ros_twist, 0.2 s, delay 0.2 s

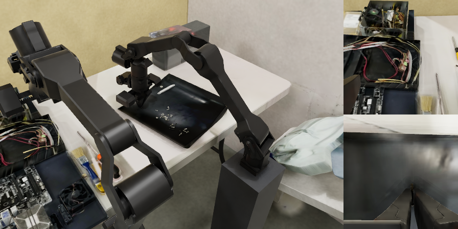R 458 -135 17, 7 1 -100, 19 -98 0, 1. L 350 222 298, 78 -2 -63, -3 -100 -1, 86. Camera -286 367 718, 57 -51 -64, -66 -75 1

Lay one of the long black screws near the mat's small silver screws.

right_twist: {linear: {x: 0.001, y: 0.001, z: 0.010}, angular: {x: -0.02, y: 0.00, z: 0.00}}
right_gripper: {position: 0.014}
left_twist: {linear: {x: 0.000, y: 0.000, z: 0.000}, angular: {x: 0.00, y: 0.00, z: 0.00}}
left_gripper: {position: 0.086}
